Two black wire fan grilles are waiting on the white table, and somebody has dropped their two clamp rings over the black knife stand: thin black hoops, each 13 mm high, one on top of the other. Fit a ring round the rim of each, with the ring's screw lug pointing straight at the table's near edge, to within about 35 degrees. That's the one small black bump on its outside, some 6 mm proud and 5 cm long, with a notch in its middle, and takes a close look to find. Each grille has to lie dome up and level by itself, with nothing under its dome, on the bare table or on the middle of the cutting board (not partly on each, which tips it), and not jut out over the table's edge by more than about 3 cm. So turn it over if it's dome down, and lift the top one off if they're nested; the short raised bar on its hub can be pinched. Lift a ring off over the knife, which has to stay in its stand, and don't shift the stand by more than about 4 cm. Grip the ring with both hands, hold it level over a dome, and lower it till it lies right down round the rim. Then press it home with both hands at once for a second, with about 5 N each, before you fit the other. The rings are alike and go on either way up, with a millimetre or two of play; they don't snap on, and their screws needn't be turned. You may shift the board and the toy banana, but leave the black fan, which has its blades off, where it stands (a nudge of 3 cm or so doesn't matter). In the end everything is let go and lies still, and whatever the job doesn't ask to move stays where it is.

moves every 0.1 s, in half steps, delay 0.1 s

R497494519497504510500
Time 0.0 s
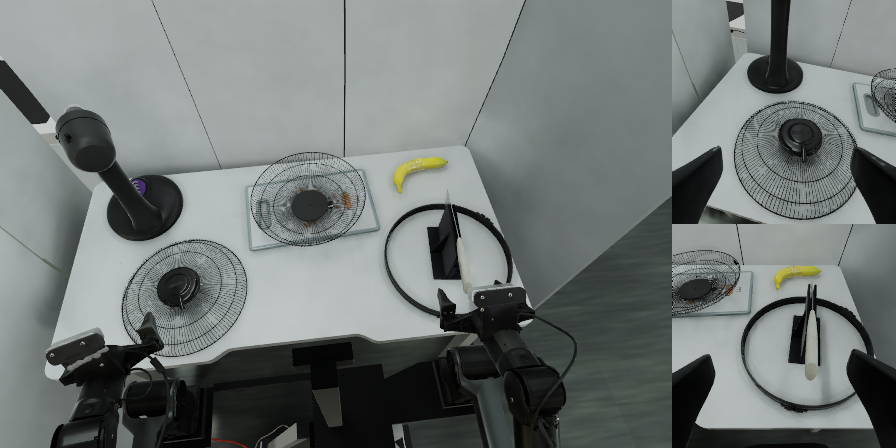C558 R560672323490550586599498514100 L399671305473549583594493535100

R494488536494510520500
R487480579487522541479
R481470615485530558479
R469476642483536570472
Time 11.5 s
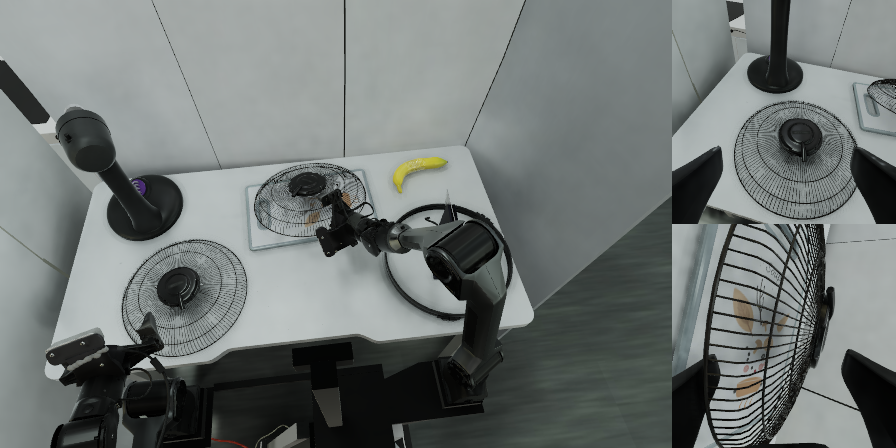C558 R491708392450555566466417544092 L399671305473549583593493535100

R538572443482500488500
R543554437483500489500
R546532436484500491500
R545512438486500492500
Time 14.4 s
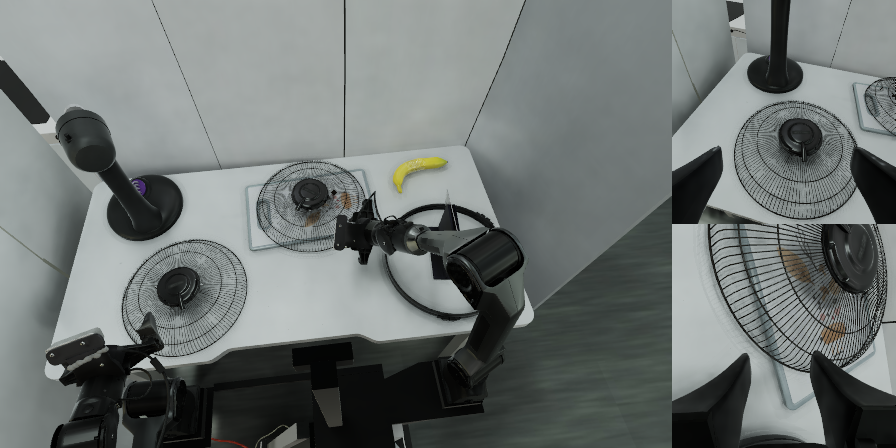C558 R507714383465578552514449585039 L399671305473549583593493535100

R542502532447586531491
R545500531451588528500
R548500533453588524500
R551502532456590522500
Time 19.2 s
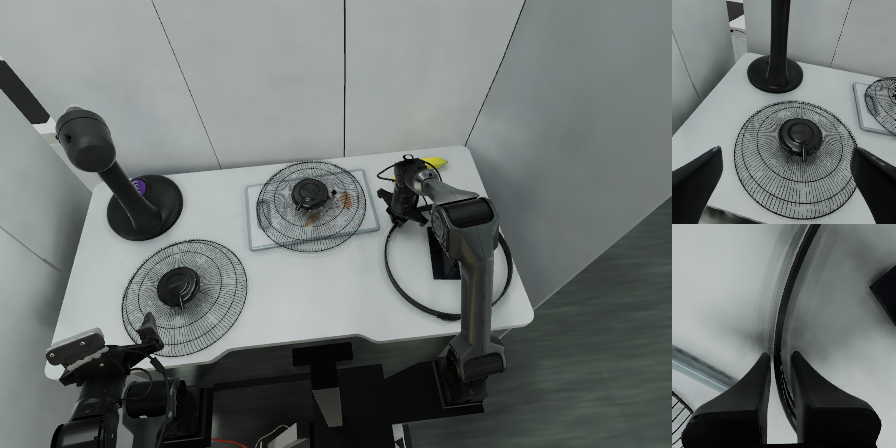C558 R539729396500600500575500433009 L399671305473549583593493535100

R501492498
R493486492498494499500
R486482488500488500500
R471484462500466500500
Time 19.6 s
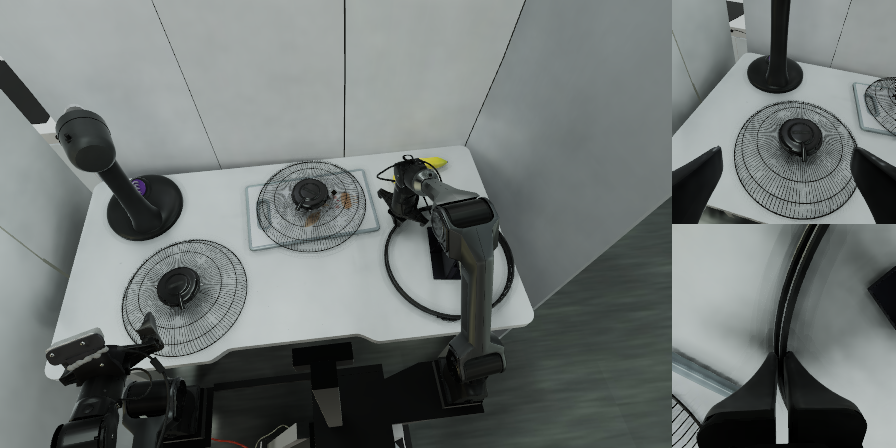C558 R539729396500600501575500434004 L399671305473549583593493535100

R456486438499446497500
R450490412501426498500
R448492399503414499500
R462492389504410500500
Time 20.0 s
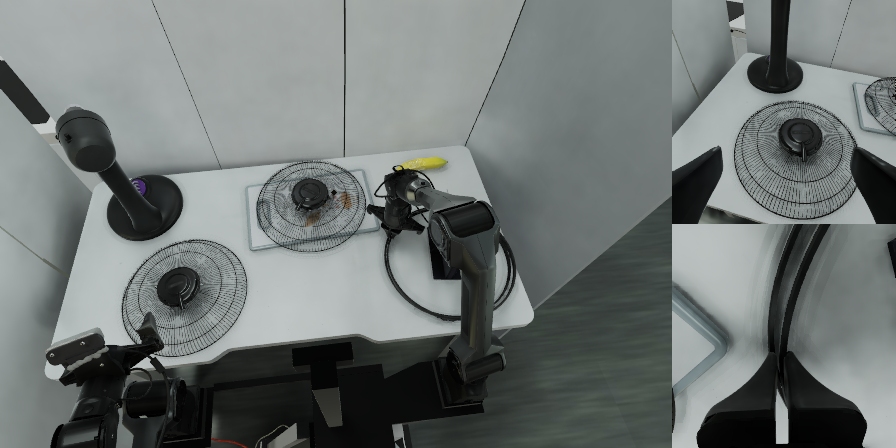C558 R533729383501600498591498459004 L399671305473549583593493535100

R473492386504408500500
R494492385504408500500
R507494386504406500500
R525494391504406500500
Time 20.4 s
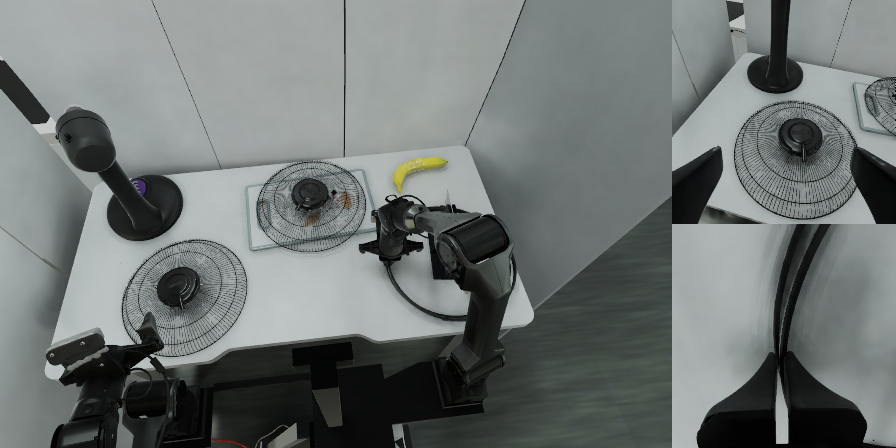C558 R530728362502600499600498509004 L399671305473549583593493535100

R536496395504408500500
R541498415504420500500
R541502433504432500500
R524504463504454502500
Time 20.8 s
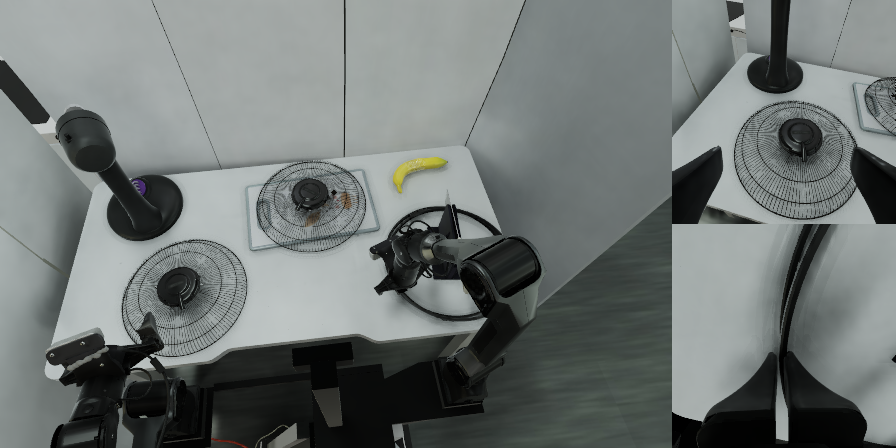C558 R537729344502600499584499554004 L399671305473549583593493535100

R513506484505472503500
R504504497504486502500
R502502501504494502500
hold
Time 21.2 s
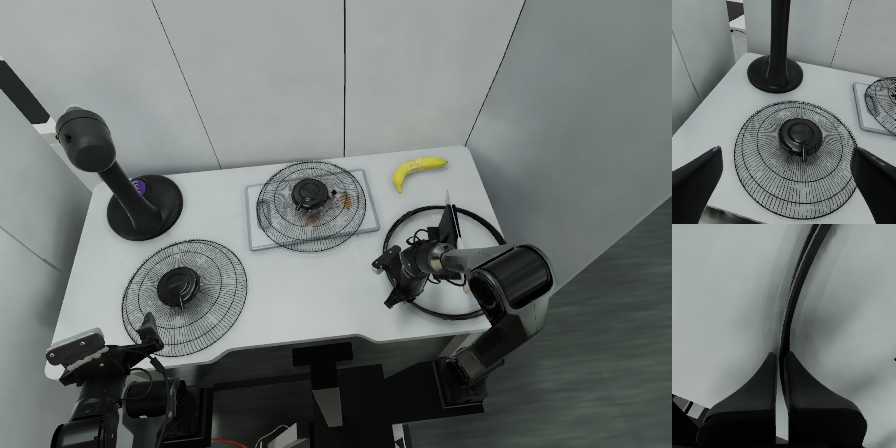C558 R539729341501600501575499566004 L399671305473549583593493535100

hold
hold
hold
R500500500500498500522
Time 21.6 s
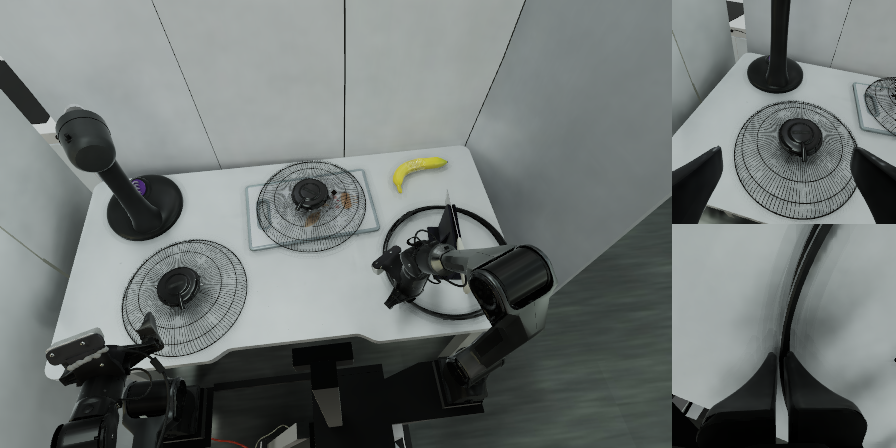C558 R539729341501600501575499566004 L399671305473549583593493535100

R500500500500498500522
R500500500500500500511
hold
hold
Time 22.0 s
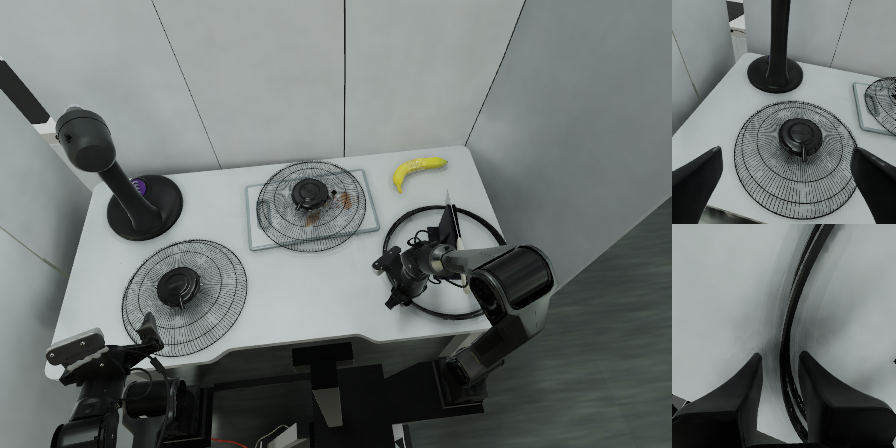C558 R540730341500600502574499568026 L399671305473549583593493535100

hold
R500494500
R500490500
R500468500
R500446500
R496430512501506498500
R495424522503510499500
R489436558510528494500
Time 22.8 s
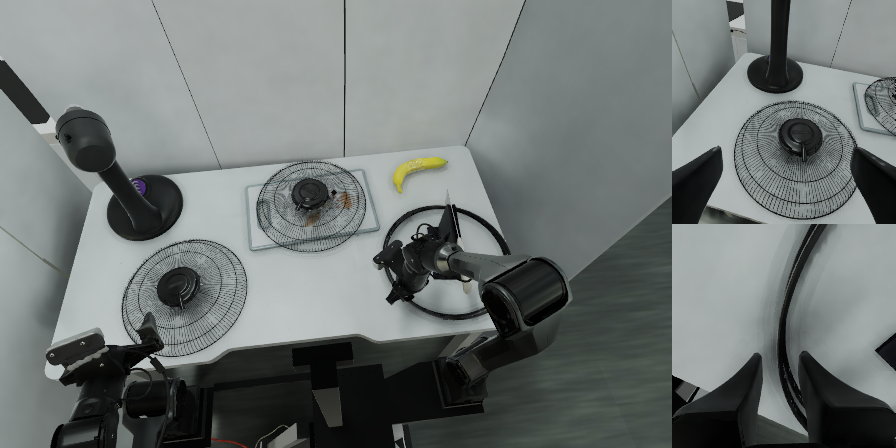C558 R539722342500600503574498567026 L399671305473549583593493535100

R484448589518544492500
R482462622529564493500
R481472637535576494500
R480484634541584499500
